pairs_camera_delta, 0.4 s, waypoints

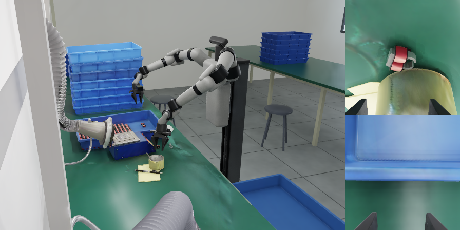R -243 -91 2242, 16 99 -6, -93 13 -36, 30. L -73 180 1682, -12 99 2, 94 12 -32, 38. Camera 818, 0 -94 -34

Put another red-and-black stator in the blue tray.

R: position x=+0 y=+0 z=+0 rotation rx=+0.1 ry=+0.0 rz=+0.0 grip=+1 | L: position x=-6 y=+58 z=+4 rotation rx=-0.3 ry=-0.5 rz=-0.3 grip=+2
